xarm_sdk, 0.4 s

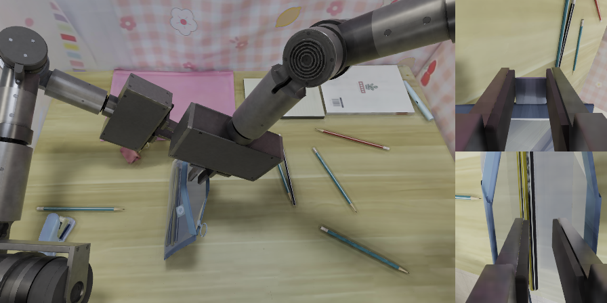R 418 119 130, -2 45 -89, -11 -89 -45, 12. L 533 148 85, -8 -81 -58, 15 -58 80, 16. Camera 212 81 586, 49 -4 -87, -4 -100 2
right.set_servo_cartesian([418.5, 119.4, 129.6, -153.4, 3.8, -4.9])
right.set_gripper_position(126)
left.set_servo_cartesian([533.0, 147.6, 84.8, 125.9, 9.5, 1.6])
left.set_gripper_position(169)

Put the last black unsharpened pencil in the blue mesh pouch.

right.set_servo_cartesian([466.1, 79.6, 182.0, -156.2, 0.9, -6.5])
right.set_gripper_position(118)
left.set_servo_cartesian([533.2, 147.9, 84.7, 126.0, 9.6, 1.6])
left.set_gripper_position(0)
